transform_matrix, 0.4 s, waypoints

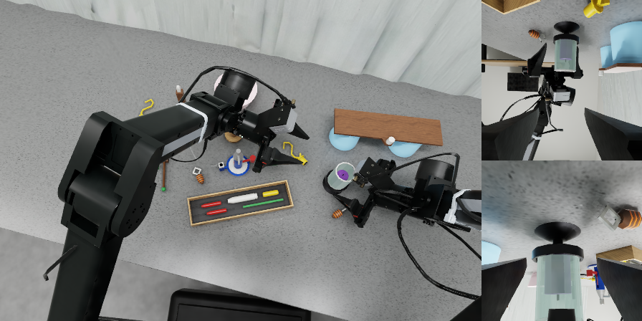R 372 -224 44, 37 67 -64, -87 50 2, 73. L 402 -93 153, -20 -94 -27, 98 -20 -3, 58. Camera 133 12 743, 36 2 -93, 11 -99 2
right matrix: -0.334 -0.867 0.369 0.372 -0.550 0.497 0.671 -0.224 -0.766 0.021 -0.643 0.044; gripper: 0.073
left matrix: 0.024 0.980 -0.197 0.402 0.275 -0.196 -0.941 -0.093 -0.961 -0.032 -0.274 0.153; gripper: 0.058

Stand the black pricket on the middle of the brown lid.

right matrix: -0.337 -0.862 0.378 0.382 -0.557 0.506 0.659 -0.211 -0.759 0.012 -0.651 0.029; gripper: 0.071
left matrix: 0.023 0.980 -0.195 0.402 0.275 -0.194 -0.942 -0.093 -0.961 -0.032 -0.274 0.153; gripper: 0.060
